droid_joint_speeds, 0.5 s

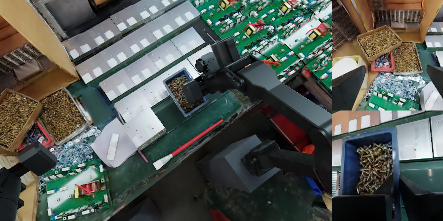R joints -5 77 47 -33 -18 3, 311 -232 93, 45 27 -85, 1 -95 -30, 6. L joints 1 71 73 -44 0 0, 355 267 272, 75 2 -66, 2 -100 -1, 86. Camera 145 -3 747, 22 -15 -96, -56 -83 0

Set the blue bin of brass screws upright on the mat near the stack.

[-0.09, -0.15, -0.16, 0.01, -0.05, -0.07, 1.00, 0.00, 0.00, 0.00, 0.00, 0.00, 0.00, 0.00]
